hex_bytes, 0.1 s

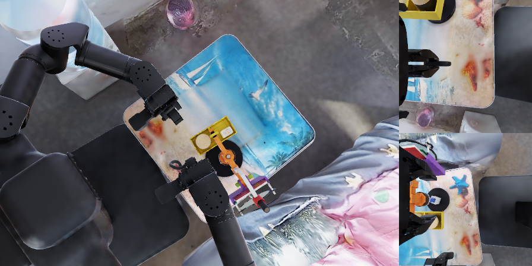R -6 1237 12, 2 100 1, -51 0 86, 71. L -107 1378 242, 8 100 -6, -61 9 78, 12. Camera 1497, 0 99 12, 100 0 0

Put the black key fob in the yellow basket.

81B7D87EB8008008005077DB7D17F480680381BFFF
